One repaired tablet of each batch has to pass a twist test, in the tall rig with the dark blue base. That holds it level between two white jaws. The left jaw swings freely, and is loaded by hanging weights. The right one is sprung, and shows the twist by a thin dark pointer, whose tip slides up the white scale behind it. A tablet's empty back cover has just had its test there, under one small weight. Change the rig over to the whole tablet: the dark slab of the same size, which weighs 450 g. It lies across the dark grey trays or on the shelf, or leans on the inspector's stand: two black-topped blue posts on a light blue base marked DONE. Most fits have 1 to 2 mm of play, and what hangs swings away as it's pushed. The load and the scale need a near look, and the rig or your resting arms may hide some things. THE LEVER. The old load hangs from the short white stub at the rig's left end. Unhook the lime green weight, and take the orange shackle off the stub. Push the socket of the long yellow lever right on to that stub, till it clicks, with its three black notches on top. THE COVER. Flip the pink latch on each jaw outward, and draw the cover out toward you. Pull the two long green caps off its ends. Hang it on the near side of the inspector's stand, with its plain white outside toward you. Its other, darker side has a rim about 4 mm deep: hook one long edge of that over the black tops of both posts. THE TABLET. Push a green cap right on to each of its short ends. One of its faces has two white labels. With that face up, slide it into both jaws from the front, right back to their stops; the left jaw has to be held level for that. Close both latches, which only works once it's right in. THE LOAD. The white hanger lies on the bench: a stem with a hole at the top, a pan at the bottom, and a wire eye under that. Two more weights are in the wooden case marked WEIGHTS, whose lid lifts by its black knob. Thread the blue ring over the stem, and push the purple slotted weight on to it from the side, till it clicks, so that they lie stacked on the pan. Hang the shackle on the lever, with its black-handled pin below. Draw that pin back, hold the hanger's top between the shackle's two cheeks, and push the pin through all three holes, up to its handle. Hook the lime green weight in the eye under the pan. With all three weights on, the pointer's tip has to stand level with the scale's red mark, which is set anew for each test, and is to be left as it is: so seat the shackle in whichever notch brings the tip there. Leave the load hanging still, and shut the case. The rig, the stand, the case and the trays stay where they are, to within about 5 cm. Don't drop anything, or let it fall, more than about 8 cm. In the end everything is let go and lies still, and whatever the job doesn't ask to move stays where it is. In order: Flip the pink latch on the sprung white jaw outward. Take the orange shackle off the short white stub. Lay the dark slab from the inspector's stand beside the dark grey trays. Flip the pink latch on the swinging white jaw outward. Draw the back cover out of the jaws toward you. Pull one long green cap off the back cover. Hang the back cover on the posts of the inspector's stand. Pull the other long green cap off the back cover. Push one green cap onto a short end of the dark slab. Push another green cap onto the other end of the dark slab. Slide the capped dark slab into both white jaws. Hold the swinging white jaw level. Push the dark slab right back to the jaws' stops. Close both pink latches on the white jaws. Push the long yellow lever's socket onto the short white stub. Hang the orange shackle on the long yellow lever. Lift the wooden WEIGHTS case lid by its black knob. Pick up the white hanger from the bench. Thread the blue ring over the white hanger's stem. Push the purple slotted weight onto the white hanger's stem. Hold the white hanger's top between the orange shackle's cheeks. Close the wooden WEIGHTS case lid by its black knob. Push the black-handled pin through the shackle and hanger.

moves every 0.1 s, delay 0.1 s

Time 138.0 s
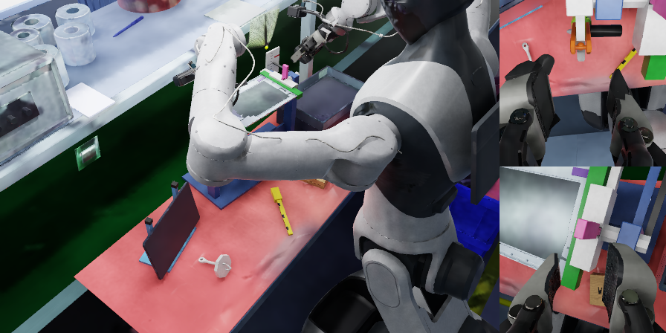C544 R531691564434574509548533581034e650635573 L473699498488598514574500567039e480644411

hold
hold
R497503500 L499506501
R493506500 L499512502
R492509500499499500500 L499516501
R492509499 L499517501e501495502
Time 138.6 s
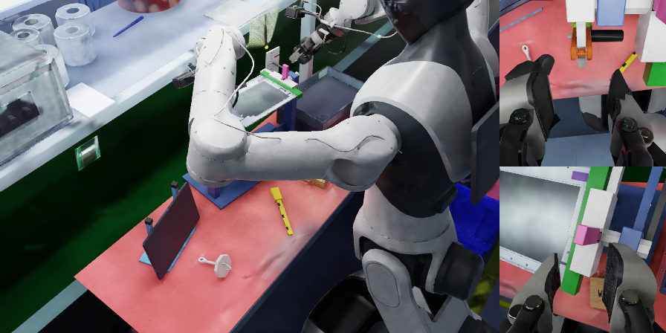C544 R530691564433574509548533581034e649635574 L472701498487598514574500568039e480644411

R493509500 L499516501499500501500e501492503
R493508499 L498513500
R492510500 L499513501
R491511500 L499515501
R490512500 L500516501e500496504
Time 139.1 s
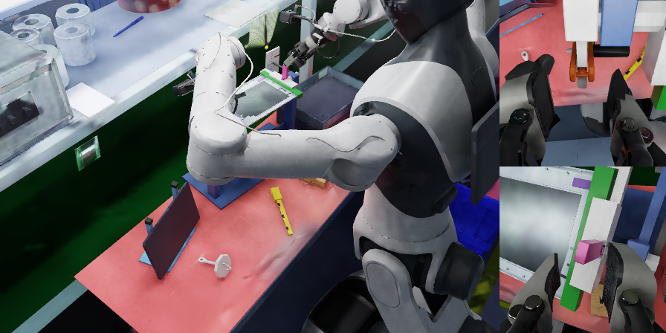C544 R525696565433574508548534581034e644636575 L471708499486598513574501568039e480644412

R492510499 L500513501e501492504
R501507503500499500492 L499505499499500500469
R508504507500499500492 L499500500500500500469
R512503511500500500495 L500500500500500500482
R511502510 L500500501500500500488
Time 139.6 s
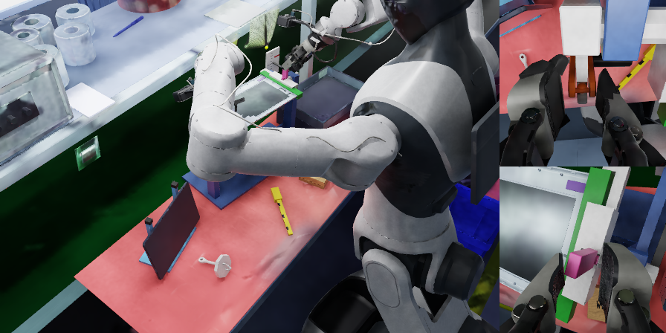C544 R524699566433574508546534582027e643637575 L471712499487598513573501568021e480642413

R511506511 L500500501500500500488e502491502
R511509512 L501500501500500500488e502489502
R511509511
R511510510 L500495501
R511510510 L500491500
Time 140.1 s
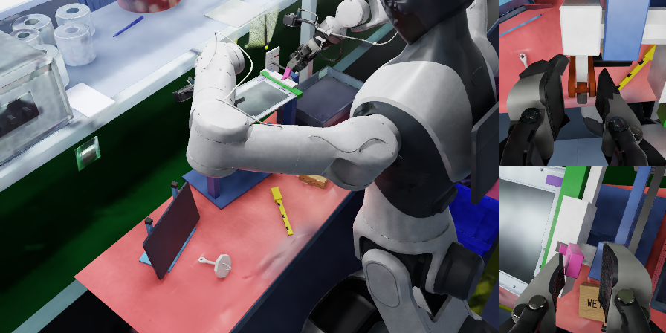C544 R529701571432573507546534582027e649639575 L471712499487598512573502568021e481640413

R511510510 L500490500
R507507506 L504493497
R504504503 L508497492e504489492
R502503502 L510499489e505489489
R502503502 L511499488
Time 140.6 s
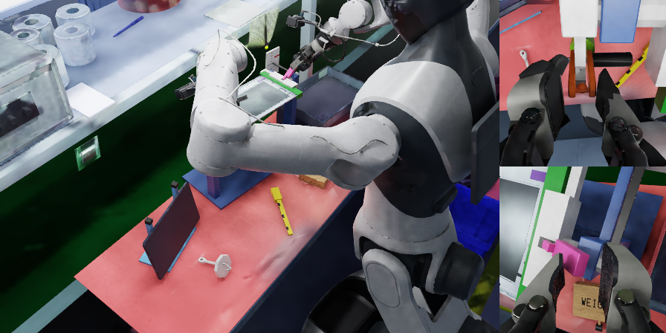C544 R531703573433573508546534582027e651640575 L473710497486598513574502568021e481638411

R502502501 L507499492
R502502501 L505502492
R502502501 L505505489501498500490
R502502501 L506507487
R501502501 L506507487501498499490
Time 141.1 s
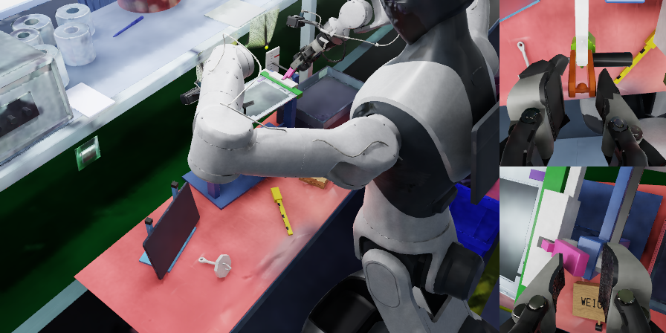C544 R531703573433573508546534582027e651640575 L476711493486598513573501568021e482638407

R501502501 L504505490e504496490
R501502501 L502508491501497499490e503497491
R501502501 L499510491501497500490
R501502501 L499513490501497499490
R501502501 L500514490502496499490
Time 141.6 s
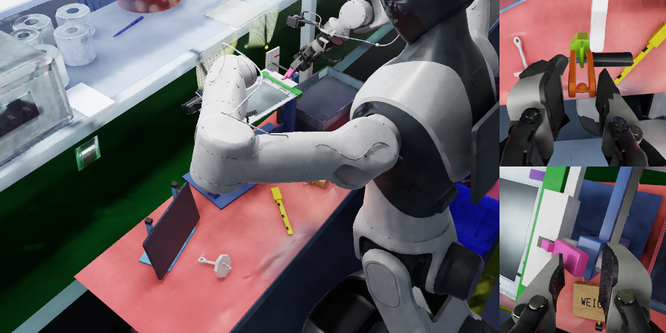C544 R532703573433573508546534582027e651640575 L477714488486598515571499570021e483639402

R501502501 L500514490502496499490
R501502501 L501514490501497499490
R501502501 L501509493
R501502501 L501509493501498499490
R501502501 L500512493501497500490
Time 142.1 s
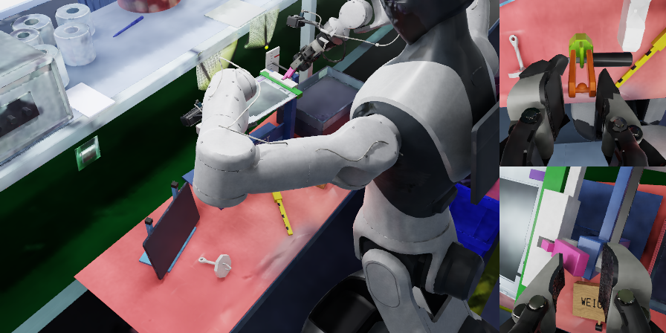C544 R532703573433573508546534582027e651640575 L477720485486598517568497573021e484643397

R501502501 L500515491501497499490
R501502501 L501515491501497499490
R501502501 L501515490501496499490
R501502501 L502515491501497499490
R501502501 L502510494
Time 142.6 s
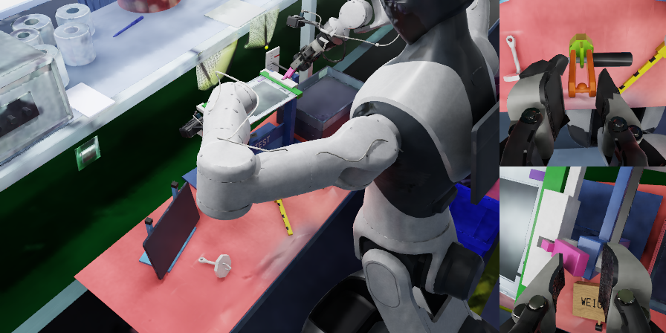C544 R532703573433573508546534582027e651640575 L477726482484597519565496576021e485646393

R501502501 L503510495
R501502501 L503513495500498500490
R501502501 L503516493500497500490
R501502501 L504516493500497500490
R501502501 L504516494e501499499
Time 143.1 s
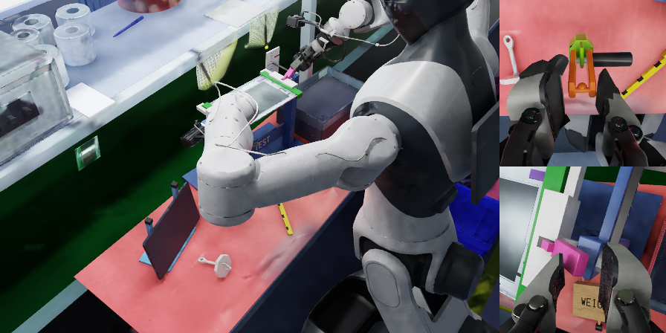C544 R532703573433573508546534582027e651640575 L477731480483597519562496578021e485648392

R501502501 L505516494500498500490e501499499
R501502501 L504515495
R501502501 L506516496500498500490
R501502501 L506517496499497500490
R501502501 L507516497
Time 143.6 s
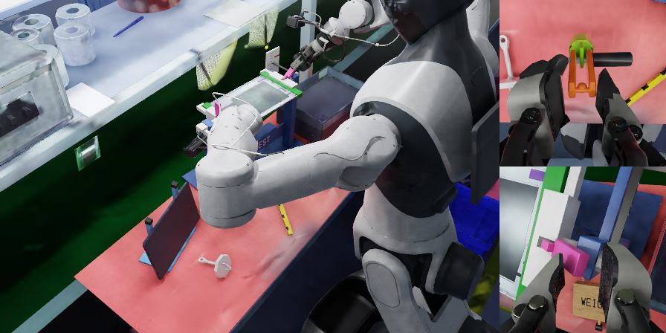C544 R532703573433573508546534582027e651640575 L478739478480596519560496580021e485650392

R501502501 L506515498499498500490
R501502501 L506515498
R501502501 L505510498
R501502501 L505510497499498499490
R501502501 L505512498498497499490e496496510
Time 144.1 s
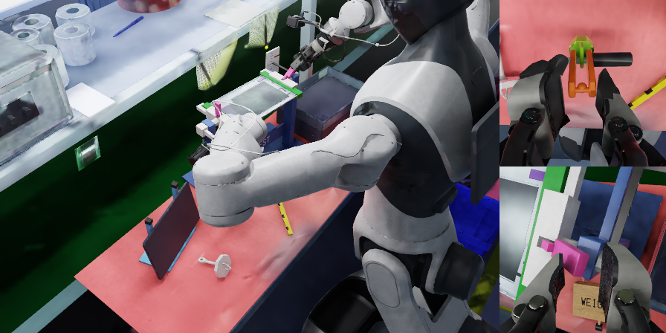C544 R532703573433573508546534582027e651640575 L480745477480596518558497581021e484652394

R501502501 L506515497498497498490e495497512
R501502501 L504514497498497499490
R501502501 L504515496498496499490
R501502501 L506515496498497499490
R501502501 L503509497
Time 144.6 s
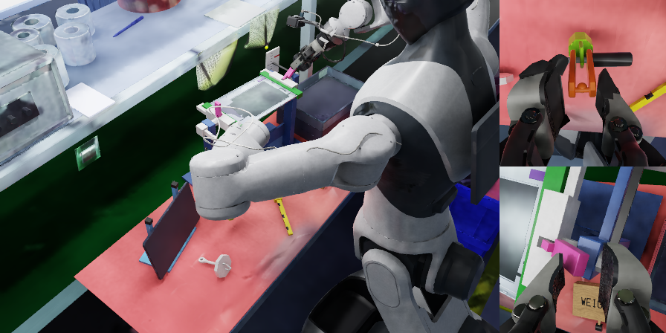C544 R532703573433573508546534582027e651640575 L483752477480597515554498584021e482653399

R501502501 L503509497499498499490
R501502501 L503511497499496499490e497496510
R501502501 L505512496498496498490e496494513
R501502501 L502510496498498499490
R501502501 L501509497498498499490
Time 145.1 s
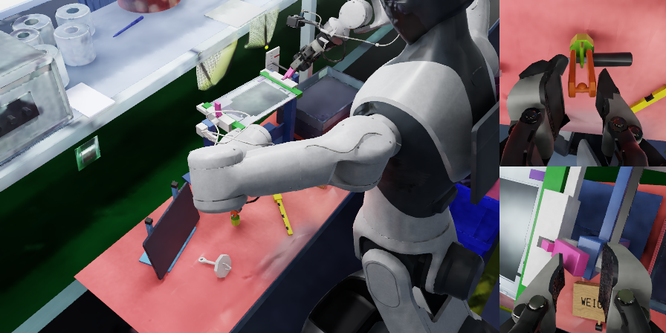C544 R532703573433573508546534582027e651640575 L485756476482598513551498586021e481653402

R501502501 L502510496498497499490
R501502501 L502508497499497499490
R501502501 L502507496e498491511
R501502501 L501507497499498499490e497488514
R501502501 L498505495497498501490
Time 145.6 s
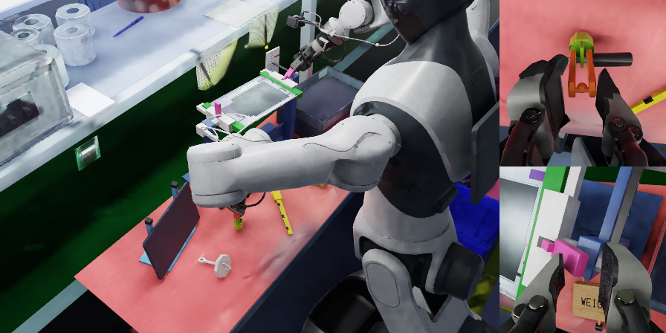C544 R532703573433573508546534582027e651640575 L487761476484598512548497588021e480654405

R501502501 L497504497
R501502501 L499505497
R501502501 L498505497e499489511
R501502501 L499505497e499486513
R501502501 L495503496
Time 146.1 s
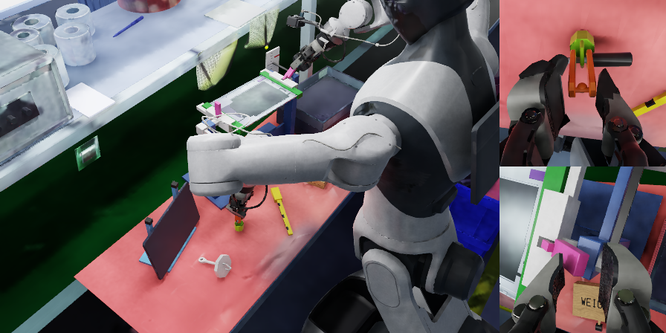C544 R532703573433573508546534582027e651640575 L488763476484598510547498588021e479652410

R501502501 L496503496
R501502501 L497503496
R501502501 L498505496499498500490e500488513
R501502501 L498505496e500485516
R501502501 L494503495
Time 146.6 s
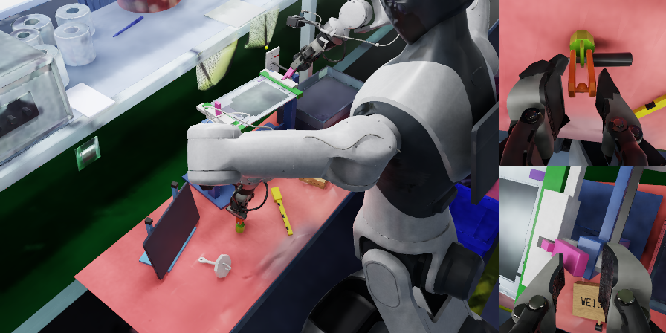C544 R532703573433573508546534582027e651640575 L489765476485598510547498588021e479649414

R501502501 L494503495
R501502501 L496504495
R501502501 L496503495e501492509
R501502501 L497501495e501491508
R501502501 L494499495
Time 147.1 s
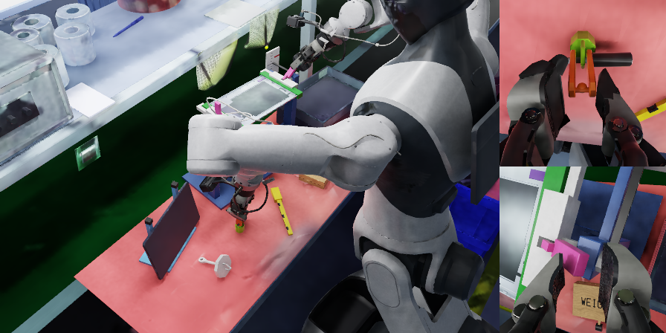C544 R532703573433573508546534582027e651640575 L489767476485598510547498588021e479648418

R501502501 L495500495
R501502501 L495500496
R501502501 L496499497
R501502501 L498499499
R501502501
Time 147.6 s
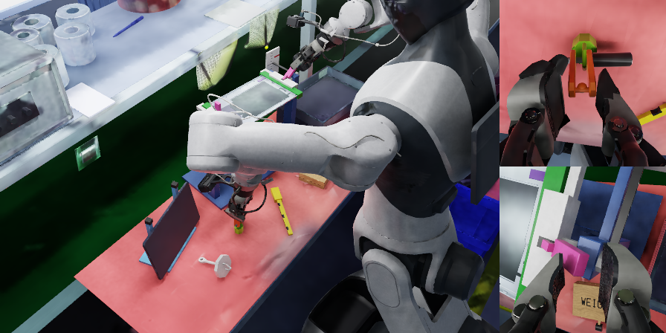C544 R532703573433573508546534582027e651640575 L487767475483598509546500589021e479646419

R501502501
R501502501
R501502501 L500502499
R501502501 L500503500
R501502501 L500504499
R501502501 L500504499e501494510
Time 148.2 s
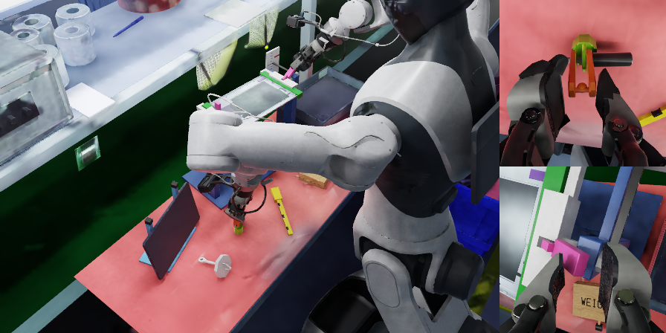C544 R532703573433573508546534582027e651640575 L487767475483598509546500589021e479646419

R501502501 L500504499e501493512
R501502501 L498503499
R501502501 L499503500
R501502501 L500500500
R501502501 L500500500
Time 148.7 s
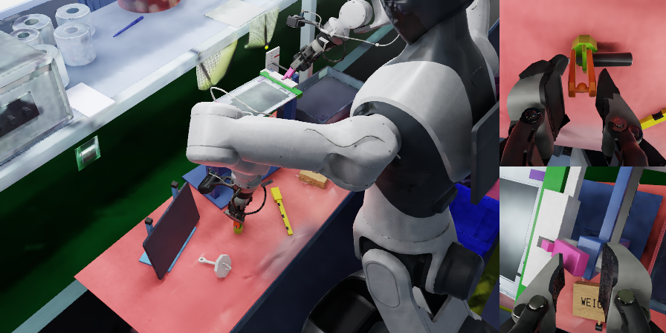C544 R532703573433573508546534582027e651640575 L487768475483598509546500589021e479645422

R501502501
R501502501
R501502501 L500499499
R501502501 L501497498
R501502501 L500497499
R501502501
R501502501 L505500497
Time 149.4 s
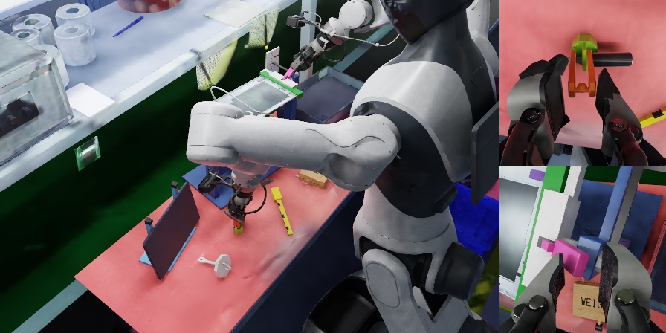C544 R532703573433573508546534582027e651640575 L487768475483598509546500589021e479644422

R501502501 L511500494
R501502501 L514500493e501495503
R501502501 L512501490500499498490e501494501
R501502501 L508500488501499499490
R501502501 L506500488501498499490
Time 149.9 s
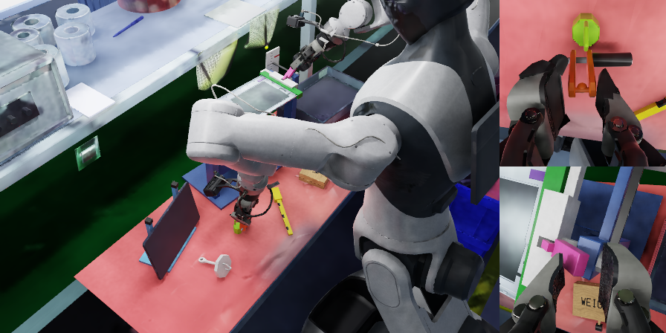C544 R532703573433573508546534582027e651640575 L492768472484598509545499589021e479643422

R501502501 L503501487501496499490
R501502501 L498501487501495499490
R501502501 L497502485501495499490e502497489
R501502501 L496502486501495499490e502496490
R501502501 L497501490500497499490
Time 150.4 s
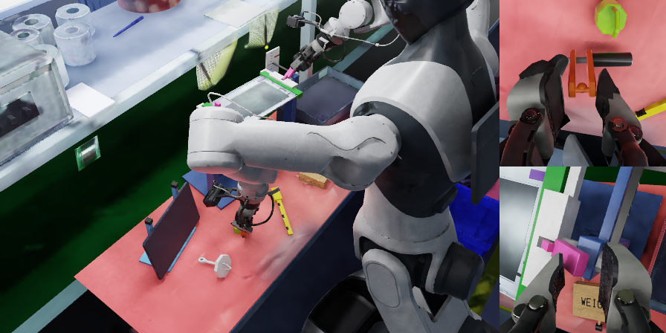C544 R532703573433573508546534582027e651640575 L492768465485598510539497592021e480643415

R501502501 L496502491500496500490
R501502501 L493503490499495501490
R501502501 L493504487499494500490
R501502501 L492504487499493500490
R501502501 L495502490499495501490
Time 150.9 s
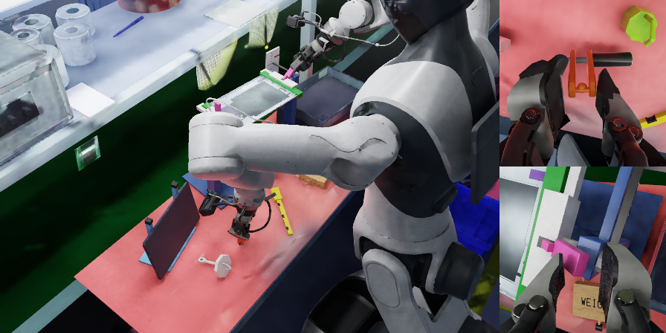C544 R532703573433573508546534582027e651640575 L489770460485599507531498595021e480643412

R501502501 L494504493499495501490
R501502501 L494507491499493501490
R501502501 L493507492500494502490
R501502501 L497508496
R501502501 L499509499
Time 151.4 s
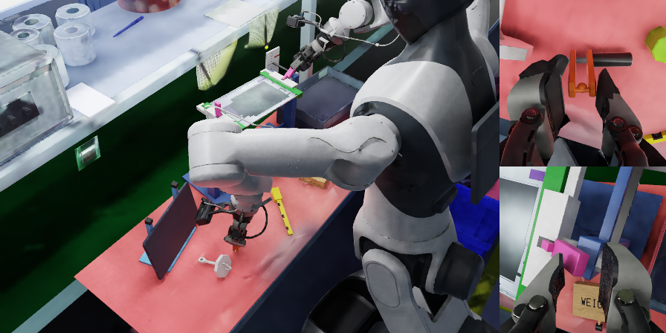C544 R532703573433573508546534582027e651640575 L486772456482598505522500598021e480645410

R501502501 L500506500
R501502501 L501502501
R501502501 L500500501500500500519
R501502501 L500500501500500500519
R501502501 L500500501500500500514
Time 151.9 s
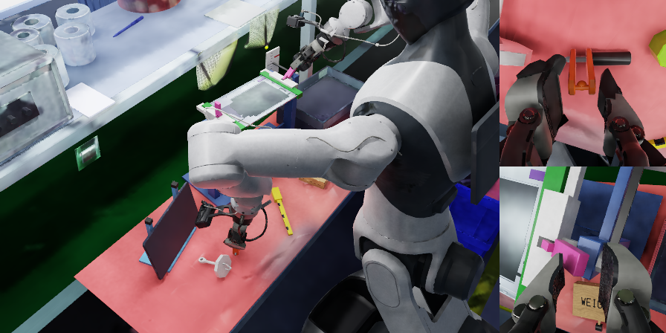C544 R532703573433573508546534582027e651640575 L486774455482598504521500598030e480647410

R501502501
R501502501
R501502501
R501502501
R501502501
R501502501
R501502501 L499483500500503500500
R501502501 L498465500501507500500
R501502501 L490468504502513501500
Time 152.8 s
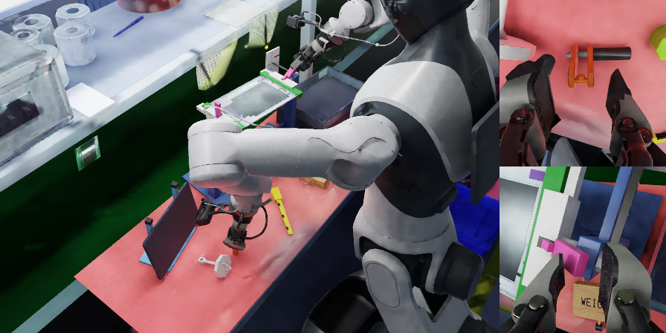C544 R532703573433573508546534582027e651640575 L486770455482598504525500597038e480644409

R501502501 L483479504502517501500
R501502501 L480485502502518501500
R501502501 L478485501502518502500
R501502501 L479485501501519502500
R501502501 L479485501501519502500
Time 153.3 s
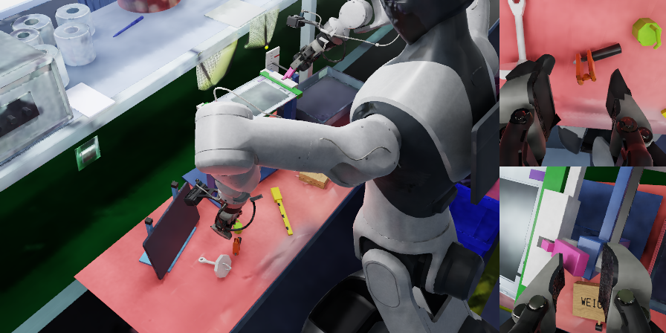C544 R532703573433573508546534582027e651640575 L480761457484598513551497586038e484633405

R501502501 L478485501501518502500
R501502501 L478485501501518502500
R501502501 L478485501501518502500
R501502501 L479485500501518502500
R501502501 L479485500501518502500
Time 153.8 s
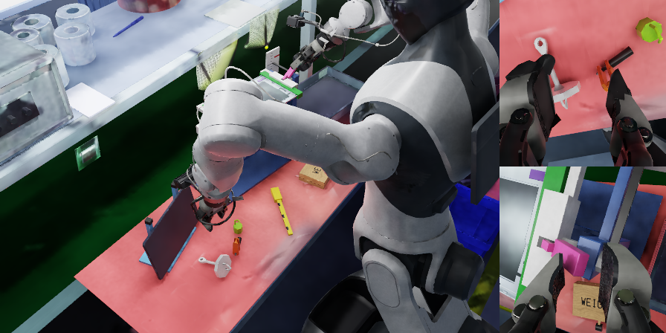C544 R532703573433573508546534582027e651640575 L470754459489597521578495563038e488623408

R501502501 L479485501501518502500
R501502501 L479485501501519502500e504496496
R501502501 L479485501501519502500e502498495
R501502501 L479486501502517502500
R501502501 L479486501502517502500
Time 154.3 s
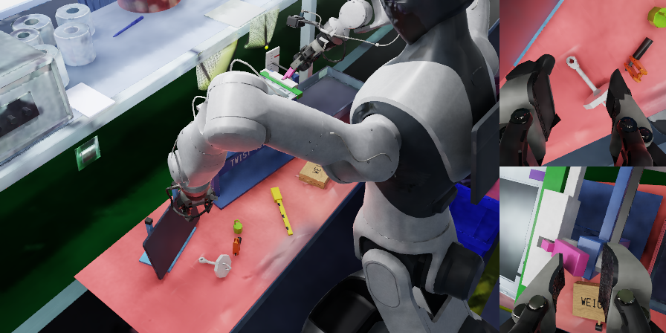C544 R532703573433573508546534582027e651640575 L460745461496596527596496528038e490620408

R501502501 L479486501501518501500
R501502501 L479485502501518501500
R501502501 L479486503502518502500
R501502501 L480486503502519502500
R501502501 L481487502502518501500
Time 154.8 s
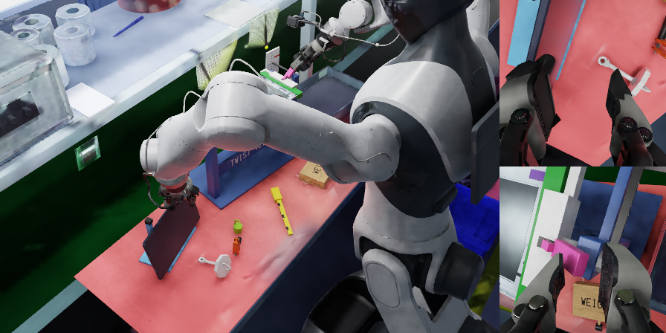C544 R532703573433573508546534582027e651640575 L451738462505595529600497493038e489621408

R501502501 L480487502502518501500
R501502501 L480487502502518502500
R501502501 L480487503502518502500
R501502501 L489493502501510501500
R501502501 L495498501
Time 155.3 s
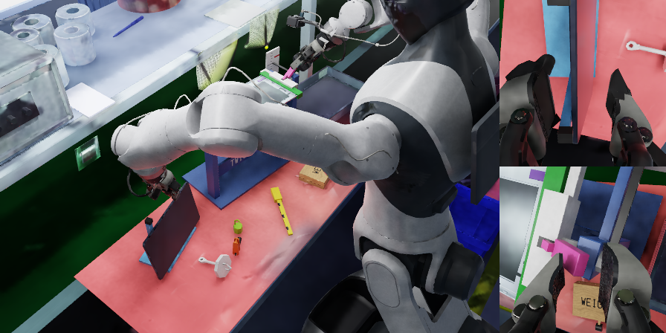C544 R532703573433573508546534582027e652640575 L442731463512595529592500461038e487625408

R501502501
R501502501
R501502501
R501502501
R501502501
R501502501
R505498499499501499507 L500507499
R509495497498501500507 L501512499
R510492495498501501505 L501515499
R509490495 L501515500
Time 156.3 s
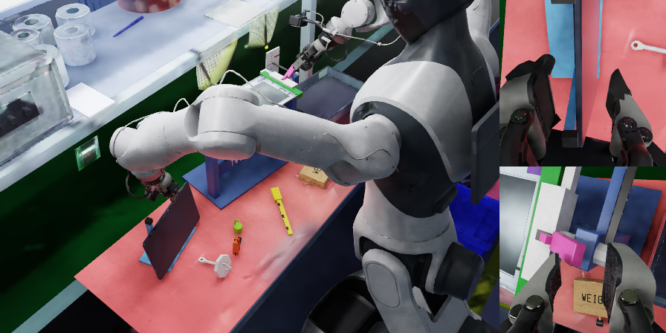C544 R534702573433574507547535581033e654641574 L442734463512595529592500461038e486627409

R509489494 L501515500
R508489494499500501500 L501515500e496504511
R508489495 L501515499e496504512
R505492497 L500511497
R505498495498500502500 L500508498
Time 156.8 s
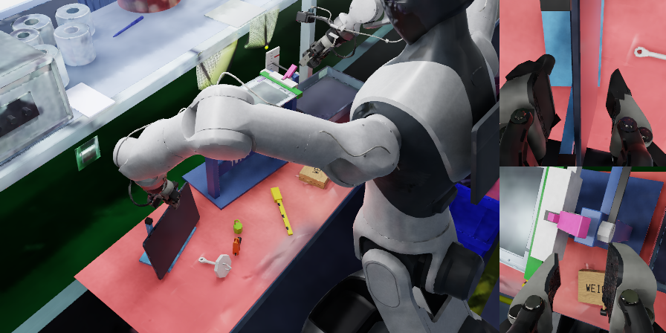C544 R538698570433574507548536580034e659642573 L442741463513595530592500461038e484629412

R508504492496500503500 L499508500
R509506490495500503500 L500509500
R509507490495500503500 L500509500
R509506490496500503500 L500509501e498502510
R509507491496501503500 L500509501e498502511
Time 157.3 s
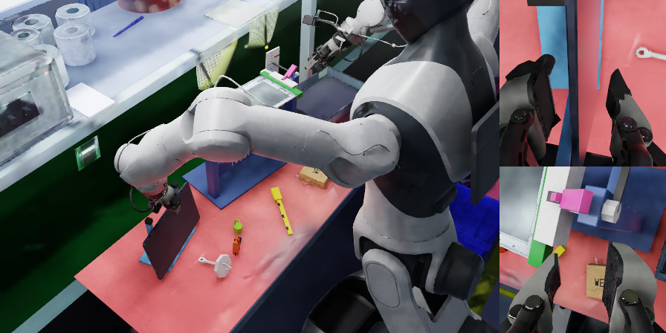C544 R543701567430571502546543577034e665647572 L442746463512595530592500461038e483632414

R509507491496501503500 L500509498
R508506492496500502500 L500508498
R507505491495500503500 L500508500
R508505490495500504500 L500509501
R510506490495500504500 L500510501
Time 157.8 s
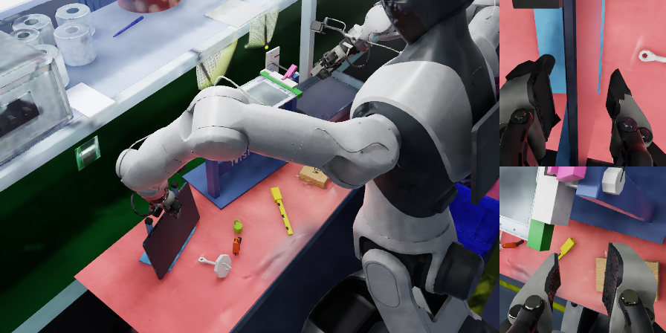C544 R546704563427569499545550574034e671653570 L442749463512595529592500461038e482633416

R510506491494501503500 L500511500
R509506490494501503500 L500511501
R509506490495500504500 L501510501
R507504493496500503500 L501507501
R507504492495500503500 L502503500500500500492e500499507
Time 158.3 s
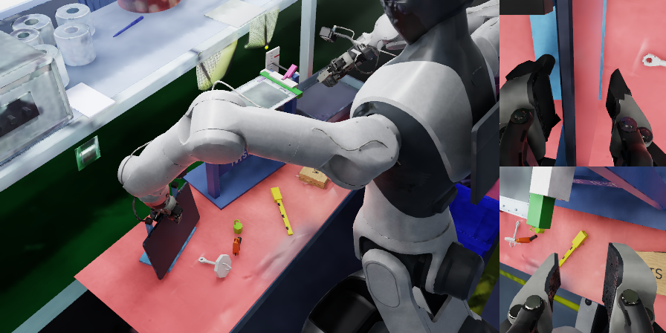C544 R551707559423564494543558569034e679661565 L442755463512595529592500461038e481637418

R508504490494500504500 L504500499500500500492e501496505
R510505490492500505500 L506499497499501500495
R510505490492500505500 L505499498
R509504493494500504500 L504499498
R508504491494500505500 L505499497500500500490
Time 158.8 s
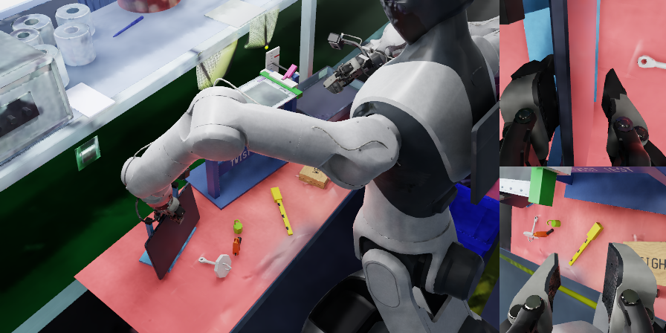C544 R556710554419557486538569562034e686671557 L444755462513595529592500460031e481635419

R508504490492500506500 L506499497500500500490
R510505489491500505500 L506499496500500500493
R509504492492500505500 L506499497
R506505490492501505500 L503500498500500500479
R505507489492501505500 L501500499500500500480
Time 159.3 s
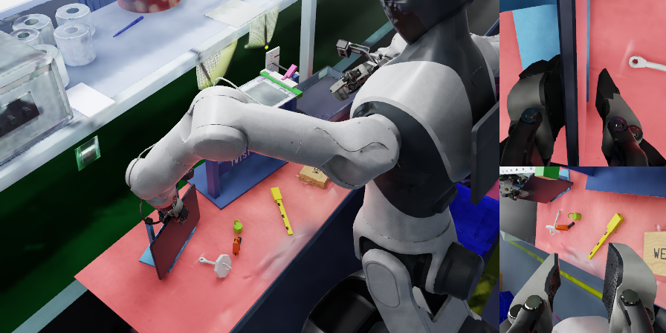C544 R560712550414547479531579552034e692677548 L447755461513595529592500460015e482634417

R505506488492501506500 L500499499500500500491
R505506489492502505500 L500499499500500500492
R504504494495501503500 L500500499500500500492
R502504493496501503500 L499500499500500500492
R501506490495502504500 L499499500
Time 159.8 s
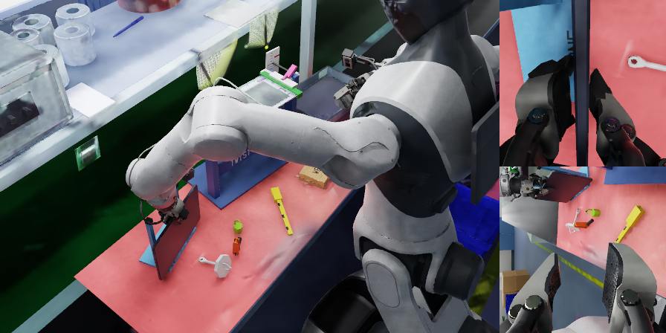C544 R562715545411537475525587542034e695680542 L447755461513595529592500460009e482634417

R501507487493502504500 L499499500
R501507486493501505500
R501506489494501504500
R501507490494502503500 L500495500
R499506489494502504500 L501491499e503491501
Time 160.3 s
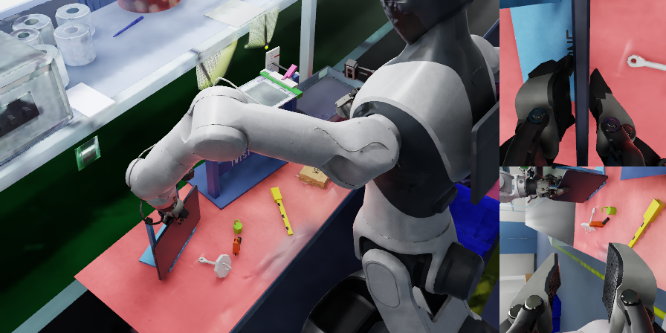C544 R563719539408528474519593532034e696681539 L447755461513595529592499460009e482634417

R499508488494502504500 L501489500e504490500
R499507488495502504500 L501488501
R499507488495502504500 L501488501
R499504491496501503500 L501491501
R499504492496501502500 L504493503502501502492
